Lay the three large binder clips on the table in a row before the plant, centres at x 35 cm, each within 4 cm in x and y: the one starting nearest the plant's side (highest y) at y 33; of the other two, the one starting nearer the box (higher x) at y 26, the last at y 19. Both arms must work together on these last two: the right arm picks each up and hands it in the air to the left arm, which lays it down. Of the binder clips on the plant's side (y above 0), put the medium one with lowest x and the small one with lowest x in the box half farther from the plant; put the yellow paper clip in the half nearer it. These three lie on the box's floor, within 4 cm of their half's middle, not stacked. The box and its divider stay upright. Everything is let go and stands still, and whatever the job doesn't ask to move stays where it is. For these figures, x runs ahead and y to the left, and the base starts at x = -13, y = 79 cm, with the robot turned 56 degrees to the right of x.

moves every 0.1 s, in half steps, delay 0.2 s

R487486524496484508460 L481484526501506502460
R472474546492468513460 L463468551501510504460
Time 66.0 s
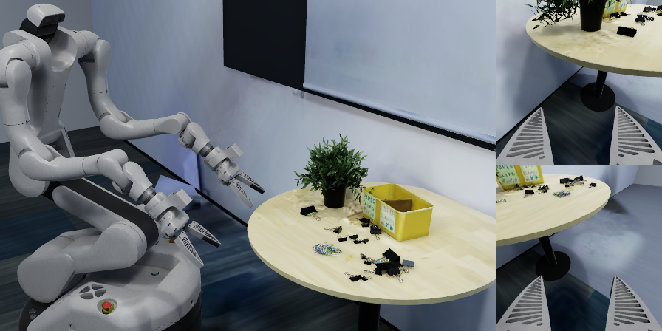C520 R473717642572565477467502406119e338657699 L511717750572564474465502406119e376657810 E500533

R457462558486456520461 L448458580504512505460
R447460561483452525486 L437452586505516507465
R448454558483450525495 L433450593507518508474
R452448557483448523500 L431450594507518508495
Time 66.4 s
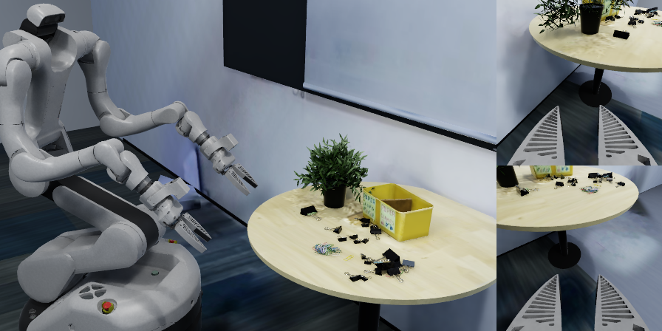C520 R468712655569572491492495400063e334658689 L504709760568566468458501409056e372656820 E500533

R452448551482448521500 L433452593506516506500
R474464516486474515500 L458476555506510504500
R465458516481468519500e550380334 L455476554506510504500
R449448537477454525500e570350338 L442456569504516505500
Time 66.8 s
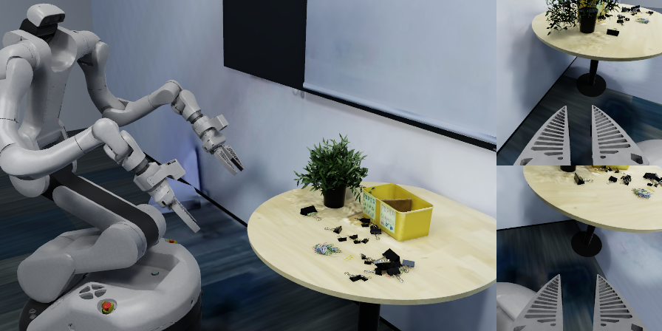C520 R460705671559580507526489404060e335651664 L492698777562570463448501415039e368649840 E500533

R444430539474444528500e589326354 L434450589506518506500
R457412528474444524500e599320391 L429456589507518508500
R471406531477444519500e603330430 L429456589507518508500
R479404548481444517500e603344466 L437462573505516509500
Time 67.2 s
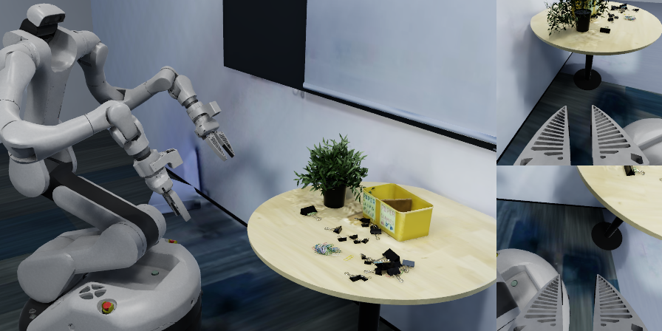C520 R448702685540590515556489418060e346630643 L481688791556572458439501420039e362639854 E500533

R486404558482444515500e602356496 L444470562505514507500
R494408566483446512500 L468488535503508503500e476448534
R485420573486448515500 L484506510e491470518
R483432567488452515500 L495506504
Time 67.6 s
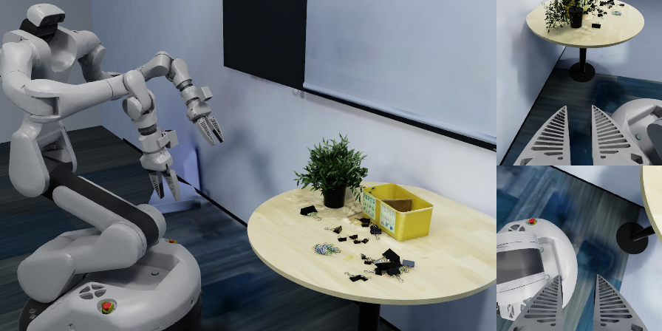C520 R437690696517597515585493448060e364603636 L471679805549575455432500427039e354625866 E500533

R487442560489458510500e563390548
R497464535493476505500e536430530
R511476513497492499500
R504496501
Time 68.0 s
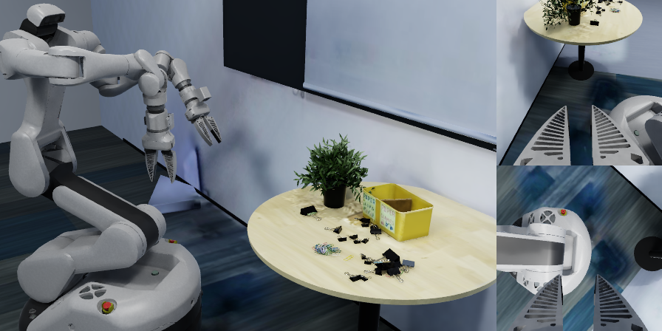C520 R431680709502599510597501476060e378584643 L469680806548576455431500427039e353622868 E500533

hold
B504497504
B508494508
B512491511
B515489512
B517487513
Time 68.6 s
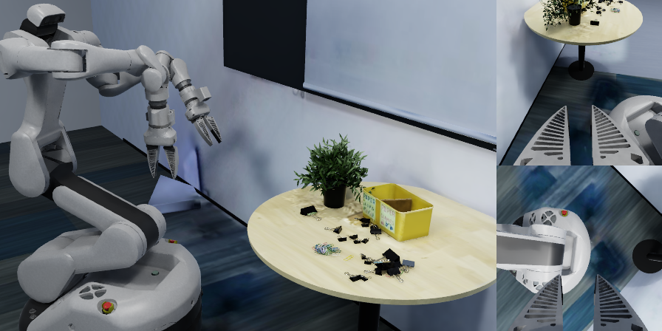C520 R433678709502600510598500478060e380580644 L469680806548576456432500427039e353622867 E500533

B517487513
B517486513
B517486513
B517486513
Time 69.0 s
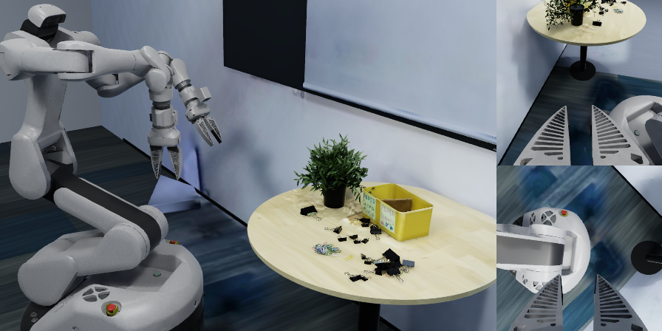C520 R436678707501600510598500481060e385580641 L470680805549576457434500425039e352622863 E500533

B518486513
B518486513
B518486513
B518487513
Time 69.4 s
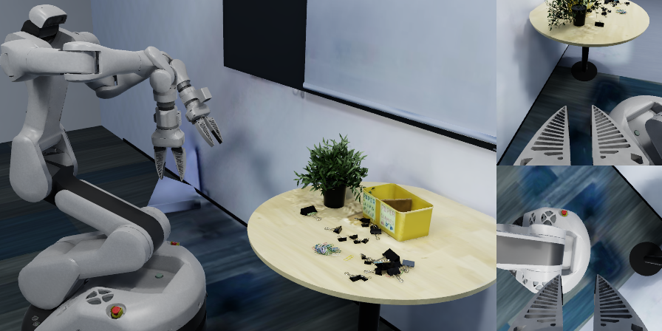C520 R439678705501600510599500484060e390580637 L471680804550576458436500423039e351622859 E500533

B517487513
B517487514
B517486513
B517486513
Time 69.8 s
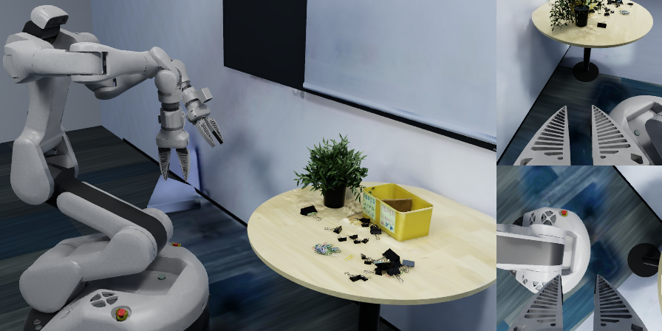C520 R443678703501600510599500486060e396580634 L472680802551576460438500422039e351622854 E500533

B517486513
B518486513
B518486514
B518486514
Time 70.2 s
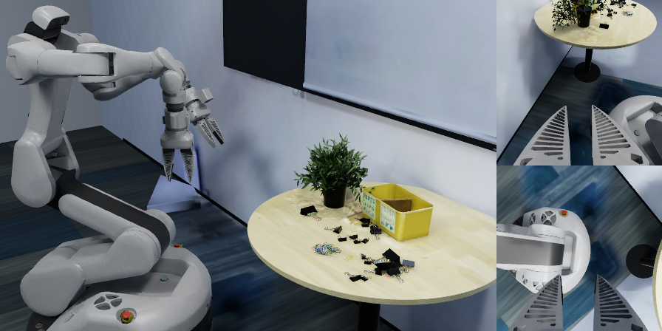C520 R447678701501600510599500489060e401580630 L473680801552576461440500420039e350622850 E500533

B517486514
B517486513
B517486513
B517486513
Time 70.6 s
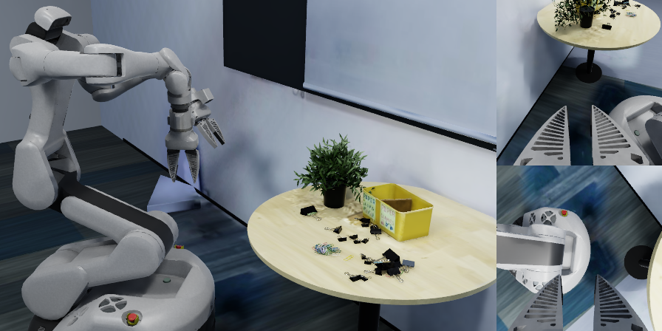C520 R450678699500600510600500492060e407580627 L474680800554576462442500418039e350622845 E500533

B517486513
B517486514
B517486513
B518487513
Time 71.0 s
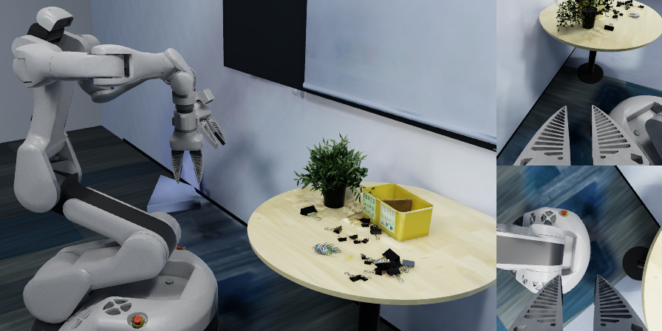C520 R454678697500600510600500495060e413580624 L474680798554576464444500417039e350622840 E500533

B518487513
B518487513
B517486514
B517486514
